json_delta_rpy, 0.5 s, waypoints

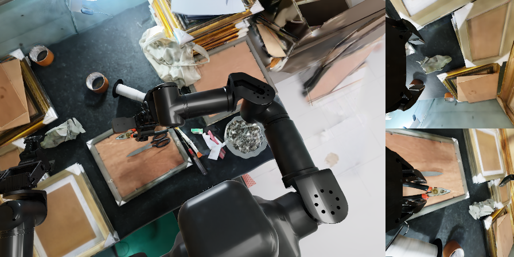R 427 151 71, 8 51 -86, 98 -18 -2, 48. L 507 475 133, 57 -7 -82, 80 -21 57, 104. Camera 225 -3 967, 13 -7 -99, -43 -90 0

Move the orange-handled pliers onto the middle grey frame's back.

{"right": {"position": {"x": 7.3, "y": 34.1, "z": -32.2}, "rotation": {"roll": -1.1, "pitch": -1.0, "yaw": 10.5}, "grip": 0.03}, "left": {"position": {"x": -0.1, "y": 0.0, "z": -0.1}, "rotation": {"roll": 0.0, "pitch": 0.1, "yaw": 0.0}, "grip": 0.97}}
